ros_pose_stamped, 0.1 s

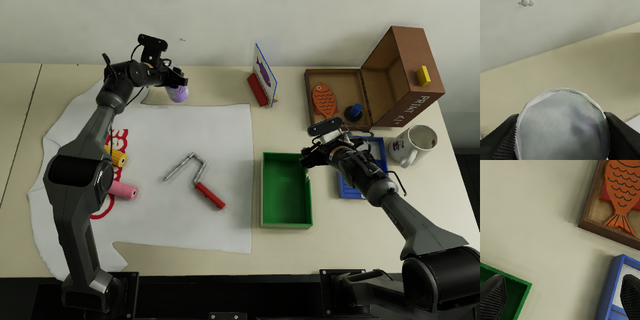R 362 -254 122, 61 4 -79, 30 -93 18, 89. L 581 168 155, 62 -28 -73, -37 -93 5, 62. Camera 2 -1 874, 39 -3 -92, -2 -100 3
right_pose: {position: {x: 0.3625, y: -0.2544, z: 0.1221}, orientation: {x: 0.929, y: 0.177, z: 0.322, w: 0.037}}
right_gripper: {position: 0.0895}
left_pose: {position: {x: 0.5811, y: 0.1684, z: 0.1545}, orientation: {x: 0.917, y: -0.165, z: 0.352, w: 0.091}}
left_gripper: {position: 0.0622}

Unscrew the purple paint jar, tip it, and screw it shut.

right_pose: {position: {x: 0.3640, y: -0.2850, z: 0.1209}, orientation: {x: 0.954, y: 0.125, z: 0.268, w: 0.044}}
right_gripper: {position: 0.0899}
left_pose: {position: {x: 0.6101, y: 0.1745, z: 0.1454}, orientation: {x: 0.928, y: -0.108, z: 0.354, w: 0.046}}
left_gripper: {position: 0.0472}
